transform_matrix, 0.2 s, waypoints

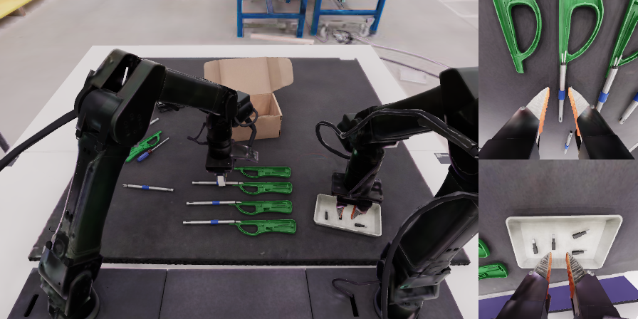R 216 -258 41, -3 -1 -100, -25 -97 1, 24. L 344 38 27, 0 -1 -100, -100 5 0, 30. Camera -220 -7 623, 73 0 -69, 0 -100 -1
right matrix: 0.969 -0.247 -0.031 0.216 -0.247 -0.969 -0.005 -0.258 -0.029 0.012 -1.000 0.041; gripper: 0.024
left matrix: -0.046 -0.999 0.003 0.344 -0.999 0.046 -0.010 0.038 0.010 -0.004 -1.000 0.027; gripper: 0.030

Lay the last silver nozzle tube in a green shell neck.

right matrix: 0.969 -0.246 -0.012 0.221 -0.246 -0.969 0.002 -0.254 -0.012 0.001 -1.000 0.031; gripper: 0.023
left matrix: 0.224 -0.974 -0.017 0.338 -0.974 -0.224 -0.003 0.055 -0.001 0.018 -1.000 0.056
